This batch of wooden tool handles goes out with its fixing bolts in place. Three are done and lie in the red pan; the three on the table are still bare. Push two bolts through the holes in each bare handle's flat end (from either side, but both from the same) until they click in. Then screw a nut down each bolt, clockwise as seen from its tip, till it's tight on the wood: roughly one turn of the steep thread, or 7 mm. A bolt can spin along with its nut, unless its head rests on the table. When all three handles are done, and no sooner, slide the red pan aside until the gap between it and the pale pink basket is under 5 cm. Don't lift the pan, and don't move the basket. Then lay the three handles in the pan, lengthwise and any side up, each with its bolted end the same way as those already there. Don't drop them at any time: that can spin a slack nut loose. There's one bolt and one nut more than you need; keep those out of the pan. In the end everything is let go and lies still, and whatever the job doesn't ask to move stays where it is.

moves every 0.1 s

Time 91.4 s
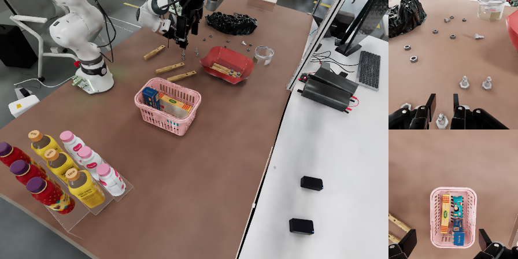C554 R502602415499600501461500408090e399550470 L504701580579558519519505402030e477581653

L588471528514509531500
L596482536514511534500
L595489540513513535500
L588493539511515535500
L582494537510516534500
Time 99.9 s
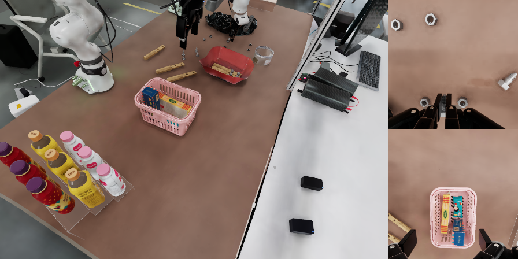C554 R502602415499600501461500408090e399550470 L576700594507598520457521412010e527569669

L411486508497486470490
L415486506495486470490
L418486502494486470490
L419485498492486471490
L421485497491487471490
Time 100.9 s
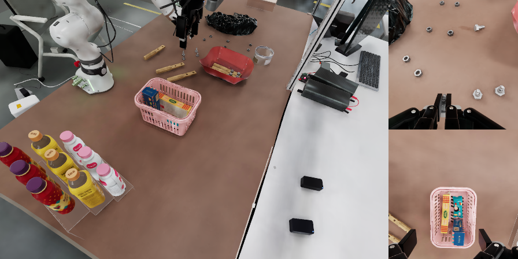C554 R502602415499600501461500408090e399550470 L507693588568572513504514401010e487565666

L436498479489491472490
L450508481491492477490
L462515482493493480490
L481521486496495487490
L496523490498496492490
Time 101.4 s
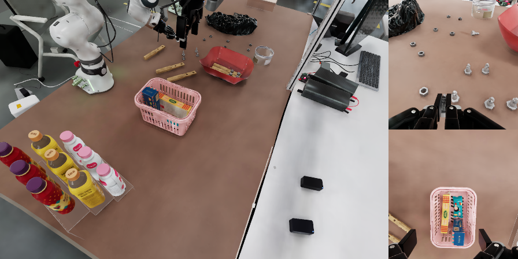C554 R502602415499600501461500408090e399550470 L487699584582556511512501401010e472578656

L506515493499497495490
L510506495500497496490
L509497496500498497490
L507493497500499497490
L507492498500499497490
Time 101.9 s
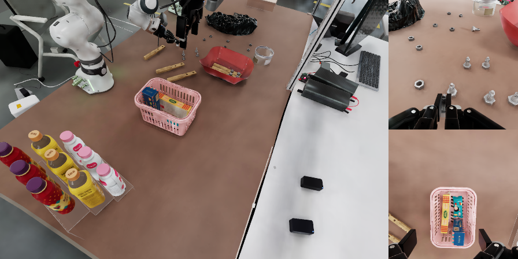C554 R502602415499600501461500408090e399550470 L487704582583555512514500401010e470583653

L507492499500499497490
L507492499500499497490
L507492499500499497490
L507492499500499497490
L507492499500499497490
L506493500
L504495500
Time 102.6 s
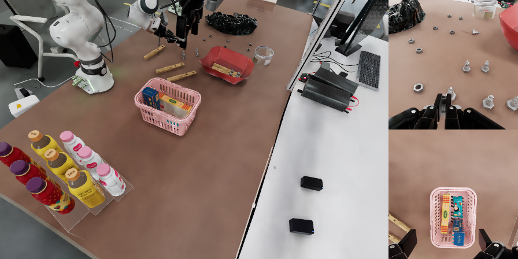C554 R502602415499600501461500408090e399550470 L488702582583554512515500401010e470583653

L502497500
L501498501
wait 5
L500504500
L500510500
L500513500
L499516500
L499516499
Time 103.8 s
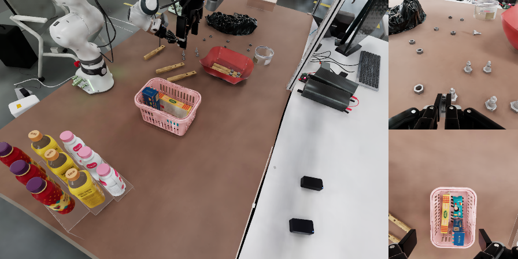C554 R502602415499600501461500408090e399550470 L489704583584553513515500401010e470584652

L498516497
L497514496e489509499
L497513495e488509500
L496511496
L494510499
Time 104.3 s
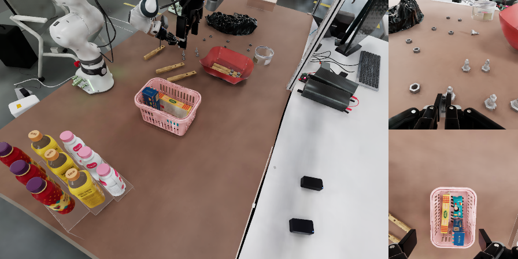C554 R502602415499600501461500408090e399550470 L490706582586551511513499401010e467586652

L494509500501499503490
L495509500501498504490
L497507500501498503490
L497506500501499503490
L497506501
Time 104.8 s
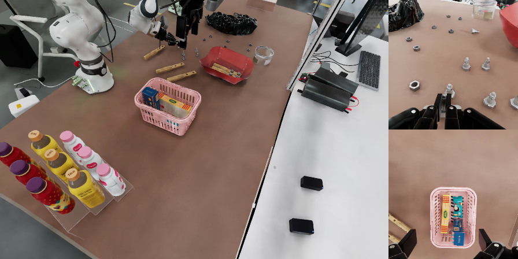C554 R502602415499600501461500408090e399550470 L490707582585551511514499401010e467587652

L497506501
L497506501
L497506502
L497506502
L497506502
L497505502
L497505502
L498504501
L498504501
L499504501
L499504501
L499503501
L498503501
L498503501
L498503501
L498503501
L498503501
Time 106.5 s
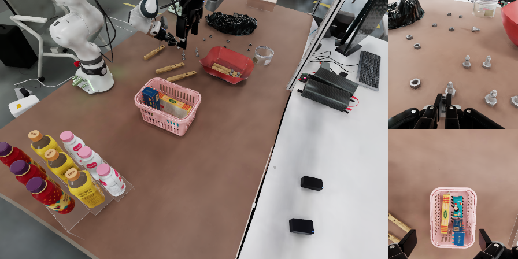C554 R502602415499600501461500408090e399550470 L489708582584553512515499401010e467587652

L499503501
hold
hold
hold
hold
hold
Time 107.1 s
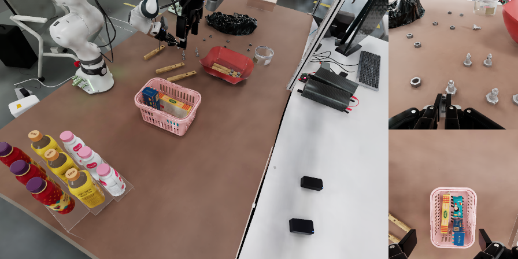C554 R502602415499600501461500408090e399550470 L489708582584553512515500401010e467587652

hold
R501509512500497500465 L499498500500500500520
R501519523500494500465 L499497500499499500520
R502535544500488500467 L499497500499499500520
R501548560500484499483 L500497500499499499509
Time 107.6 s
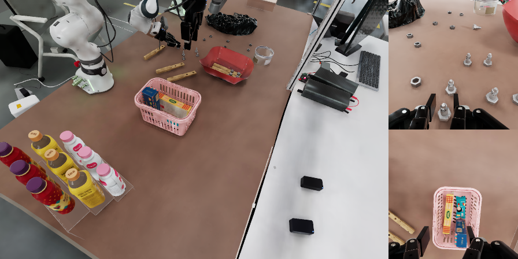C554 R505608421498600501466500406057e399550472 L489708582584553513515500401030e466587652

R497556572500481499500 L500497500
R492558577500479499500 L500498501e493499504
R489558577500479498500 L500484501e494491509
R489558576500479498500 L500471501
R490558574501479497500 L516458507498500504500
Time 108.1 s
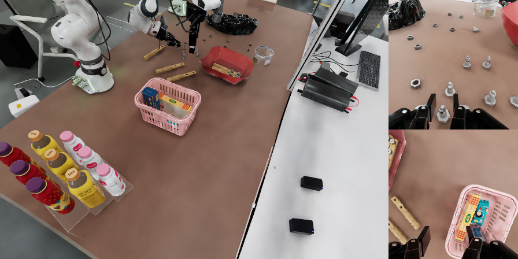C554 R507629449497600500490499400056e393548478 L489706581584553512515499401029e466585654

R491557574501479498500 L533448517496499509500
R492557573501479498500 L557450530495497515500
R493556573501480498500 L574458542493496520500
R494556573502480498500 L583466550493495522500
R495556573502480498500 L584471555492495523500
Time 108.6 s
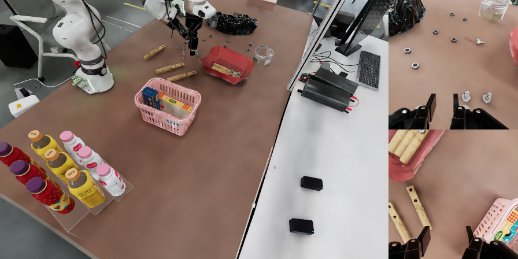C554 R507651476498600498516499401056e393548482 L510692586573567512521495402029e480567665

R498557572502479499500 L580474556492496522500
R500559572502479499500 L575474554492497522500
R502562570502480500500 L572475552492497521500
R503565567502480500500 L570475551492497521500
R503570549501484500500 L568478550492496521500
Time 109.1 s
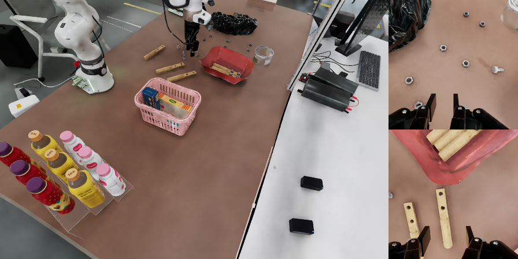C554 R506672504499600500539501408056e401550484 L542684600551585510529494405029e498552685

R503573532500488500500 L566481548492495522500
R503569514499493500500 L565485547492495522500
R502564504499496500500 L565489545492495521500
R501551500 L564491542493495520500
R501540499 L562493539494495519500
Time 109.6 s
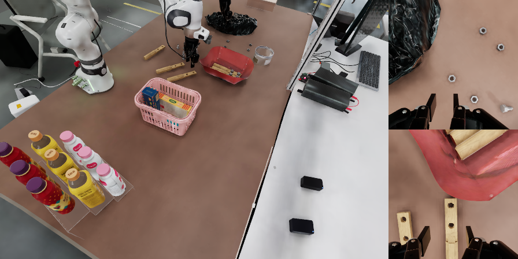C554 R507695510498600502547502412056e417556484 L571680615524597505539495408029e508549698

R500525498 L556494534495495518500
R500515499 L553493527496496516500
R500506499 L545495521498497513500
R500502500 L539499517501497511500
L529502512502498509500
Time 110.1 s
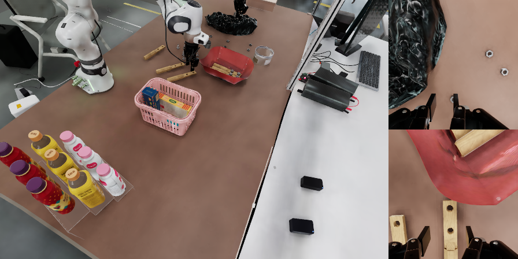C554 R507700510498600502547502412056e421558483 L591676626505600497544495411029e512550698

L521504509503498507500
R500502499 L511504505503499505500
R500501498 L504504504503500504500
L498503503503500503500
R499502499 L496502503503500503500
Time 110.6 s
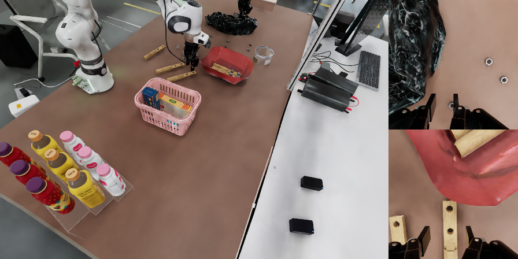C554 R507700510499600501547502412056e421558483 L596677626502600498545497411029e514552693

R499502499 L496502504502500503500
R499502499 L496502503502500502500
R499502499 L496502504502500502500
R499502499 L496502504502500502500
R499502499 L496502504502500502500
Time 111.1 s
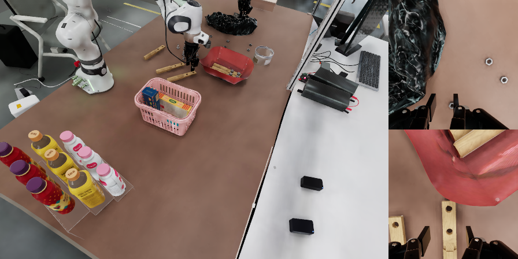C554 R507700510499600500547501412056e421558483 L596677626502600498545498411029e514552693

R498502500 L496502504502500502500
R498501500 L496502504502500502500
L496502503
L498502502
hold
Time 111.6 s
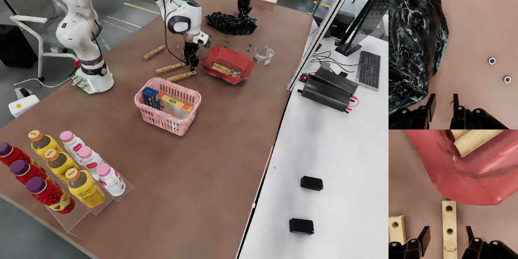C554 R507701510499600500547500412056e421558484 L595677627501600499546499411029e514552693

hold
hold
hold
R500509499
R500518499
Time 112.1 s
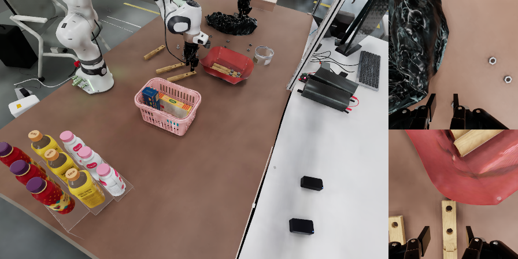C554 R507701510500600500547500412056e421558484 L595678627500600500545500411029e514552693

R500528499
R500534500
R501532501
R502528502
R503517502
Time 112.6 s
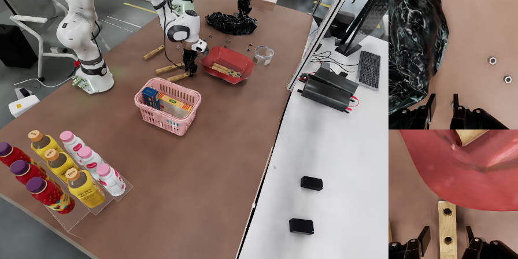C554 R506712509500600500547500412056e427562483 L595678627500600500545500411029e514552692

R504508502
R506501502
R506498501
R506498501
R506498501
R506498501
R506498501
R505499501
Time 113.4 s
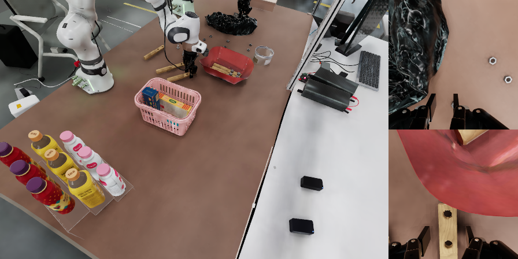C554 R506713510500600500547500412056e428563484 L595678627500600500545500411029e514552692

R504500501
R502501500
hold
hold
R499502499
R499502500
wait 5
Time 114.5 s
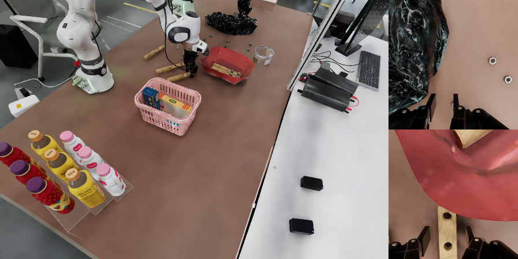C554 R507713510500600500547500412056e428563484 L595678627500600500545500411029e514552692

hold
hold
hold
hold
hold
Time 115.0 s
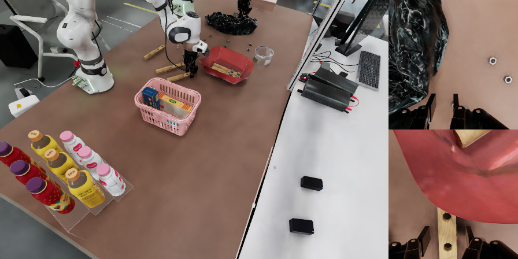C554 R507713510499600500547500412056e429563484 L595678627500600500545500411029e514552692

R500499500500500500460
R500499500500500500460
R500500500500500500460
R500500500500500500461
R500500500500500500474
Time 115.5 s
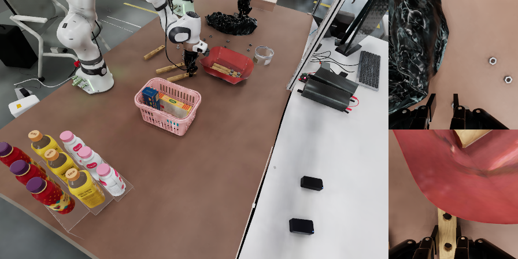C554 R507713510499600500547500412026e429563484 L595678627500600500545500411029e514552692

R500500500500500500474
R500500500500500500474
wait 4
R500485500
R500470500
R499443500
R498419500
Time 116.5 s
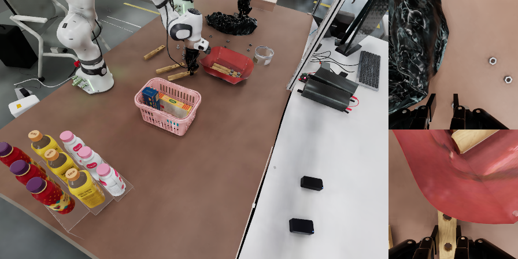C554 R509707510499600499546499411026e426561484 L595678627500600500545500411029e514552692

R495401505501504499490
R493394508502506499490
R494419530502522499490
R494450532503523499490
R497477550503535500490
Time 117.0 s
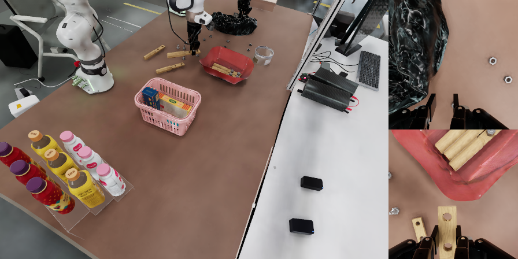C554 R510677516501600497528496404026e409553486 L595678627500600500545500411029e514552692

R497494544504529501490
R501500555504536501490
R503501545504530501490
R507502555503538501490
R507502544503530501490
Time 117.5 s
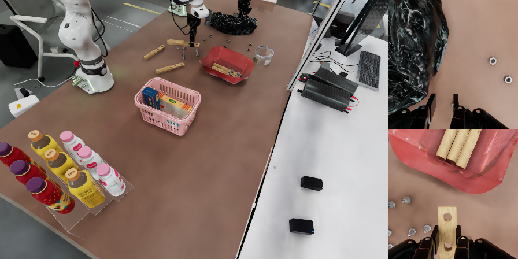C554 R509676534501600499484499401026e413555490 L595678627500600500545500411029e514552692

R509506554502537501490
R509506542501529501490
R510510552501537501490
R510509540501529501490
R512518552501538501490
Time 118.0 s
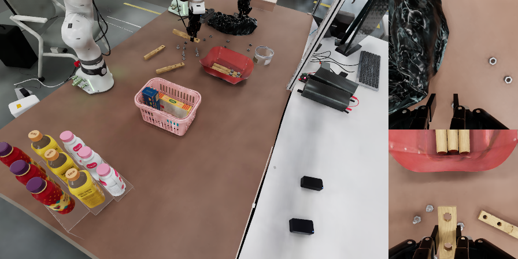C554 R511679552500600500443500418026e420560496 L595678627500600500545500411029e514552692

R513527563501546501490
R514533571501552500490
R514537576501552501490
R515535569501546501490
R516531559500540500490
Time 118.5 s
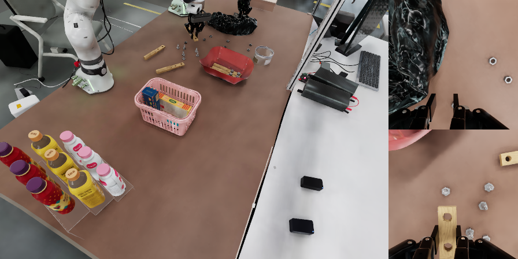C554 R513691576500600500405500468026e430571508 L595678627500600500545500411029e514552692

R515527540500528500490
R513524526501519500490
R511517512501510500490
R509511505501505500490
R507504502
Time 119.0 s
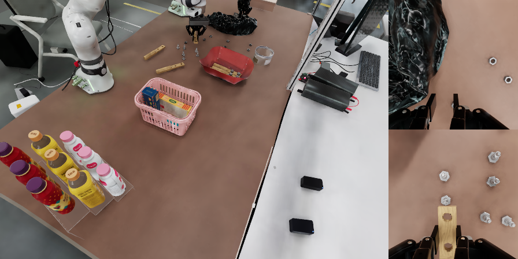C554 R516700584500600498401499489026e435579515 L595678627500600500545500411029e514552692

R505499503
R504497504
R503497504
R503497503
R502498503
R502498503
R502498503
R502498503
R502498503
R502498503
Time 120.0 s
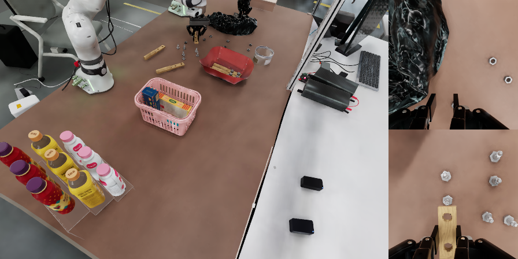C554 R516699584500600499401500489026e435580515 L595678627500600500545500411029e514552692

R501499502
R501499502
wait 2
R501501491
R503502481501498501490
R504502469501497501490
R504503460502495501490
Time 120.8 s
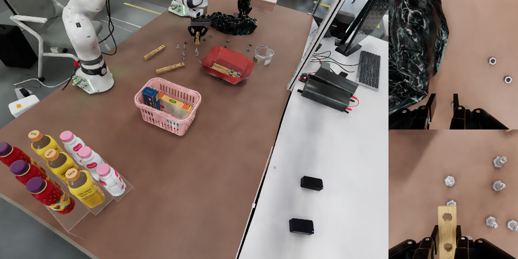C554 R519700581501600498401500489026e436580514 L595678627500600500545500411029e514552692

R501507458502495501490
R497510459502495501490
R492511471501496501490
R489511482501496501490
R488505490501497501490
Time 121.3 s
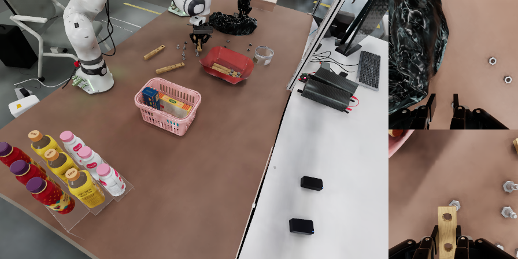C554 R521705571500600499401500487026e438580511 L595678627500600500545500411029e514552692

R489501494501497500490
R491499495501497500490
R492498495501497500490
R492497494501497501490
R492497494501497501490
R492497494501497501490
R492497494501497501490
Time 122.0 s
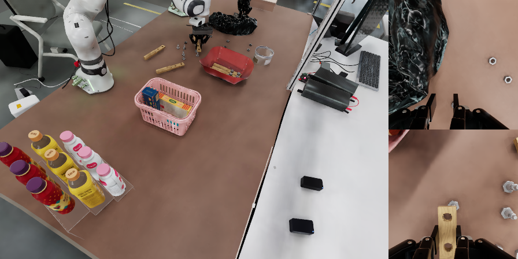C554 R521706571500600499401500487026e438580511 L595678627500600500545500411029e514552692

R492497494501497501490
R492497495
R493496495
R495496497
R496496499
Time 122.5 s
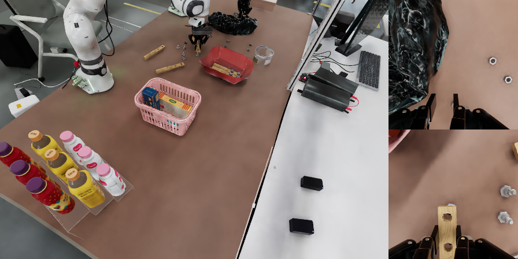C554 R520706569500600499401500484026e437579510 L595678627500600500545500411029e514552692

R497497500
R497498500
R497498500
R497498501
R497498501
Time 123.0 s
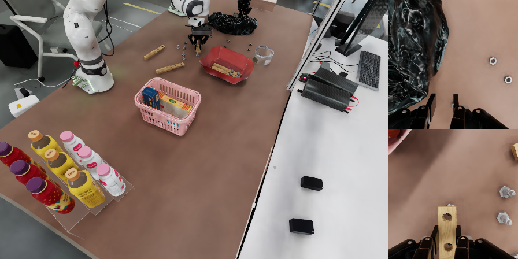C554 R520706569500600499401500484026e437578510 L595678627500600500545500411029e514552692

R497498501
R498498501
R498498501
R498498502
R498498502
R498498502
R498498502
R497498502
R497498502
R498498501
R498499500
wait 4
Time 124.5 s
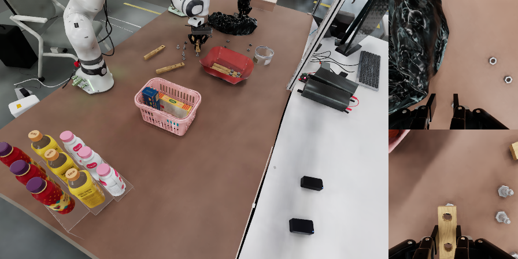C554 R519705569500600499401500484026e437578510 L595678627500600500545500411029e514552693

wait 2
R500502501
R500505501
R500507501
R500508501
R501508500
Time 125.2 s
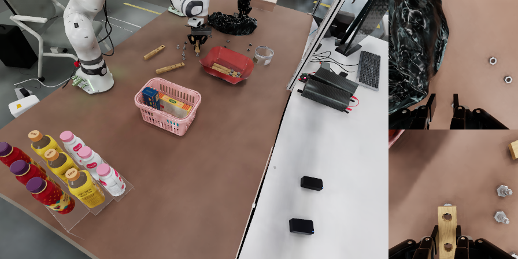C554 R518706569499600500401499484026e436578509 L595678627500600500545500411029e514552693

R502508498
R504508500
R506508501
R506508504
R505508506
R504509506
R502510507
R501511506
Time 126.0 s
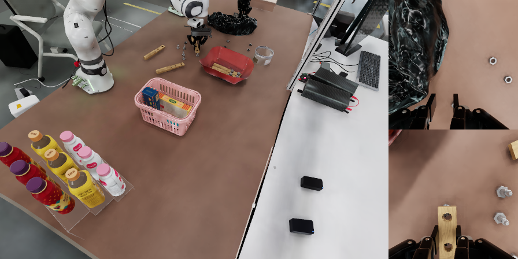C554 R518707569499600500401499484026e437578509 L595678627500600500545500411029e514552693

R500511504
R501512502
R503511500
R504513501
R505514502
R505517502
R505521502
R505524502
R505528502
R504528502
R504528502
R504528502
R504528502
R504528502
R504528502
R504528502
R504528502
R504528502
R504528502
R504528502
R504528502
R504528502
R500500500
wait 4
R502499500
R504497501
R504497501
R504497501
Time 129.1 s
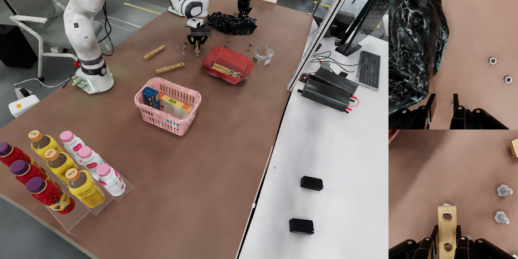C554 R518707569500600501401500484026e437578509 L595678627500600500545500411029e514552693

R502499501
R500502502
R501503500
R501503499
R503504498
R504505497
R505505499
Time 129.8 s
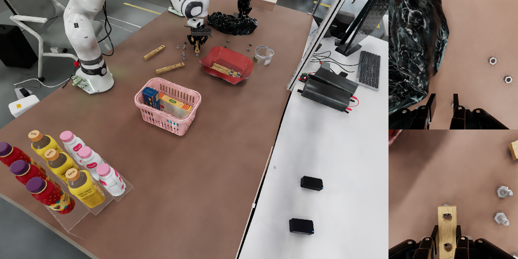C554 R518706569500600500401500485026e436577509 L595678627500600500545500411029e514552693

R506506501
R505506504
R505507506
R503507507
R501508508
R500508506
R499509504
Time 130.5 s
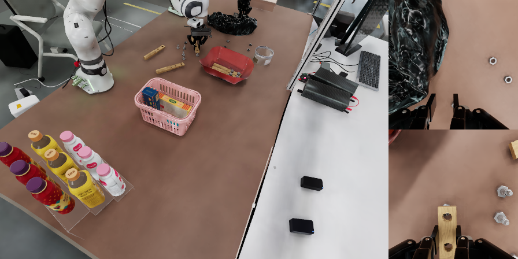C554 R518707569500600500401500484026e436577509 L595678627500600500545500411029e514552693

R502509502
R504509501
R504509501
R504509501
R504509502
R503509502
R504508503
R504508503
R504508503
R504508503
R504508503
R504508503
R503508502
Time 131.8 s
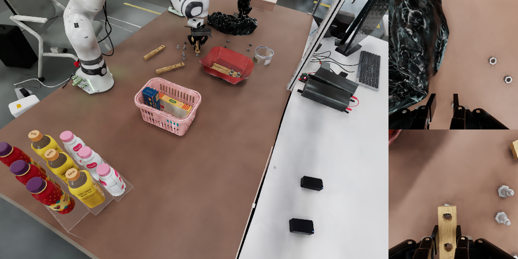C554 R519707569500600500401500484026e437578510 L595678627500600500545500411029e514552693

R502508501
R501508500
R500509499
R499509499
R499509498
R499509498
R499503498
R498497498
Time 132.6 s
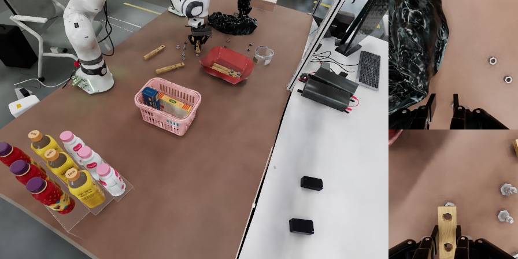C554 R519707570500600501401500484026e437578510 L595678627500600500545500411029e514552693

R498497498
R499497498
R501499499
R504501499
R503502501
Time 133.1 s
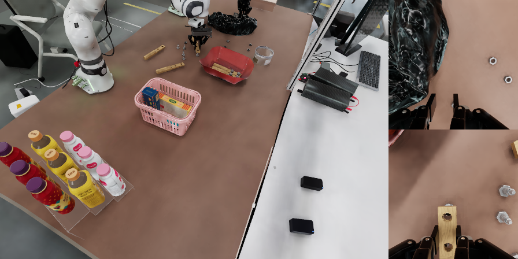C554 R519707569499600500401499485026e437578510 L595678627500600500545500411029e514552693

R502502504
R498503504
R495504504
R494504500
R494505497
